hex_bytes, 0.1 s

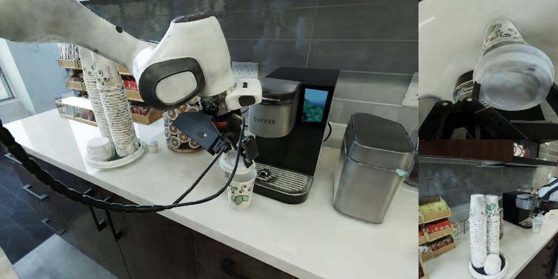R 66 312 481, 28 94 20, -56 -1 83, 77. Camera 478, -1 47 88, 100 3 0

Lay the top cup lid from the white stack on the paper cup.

81480282C8008008003EC
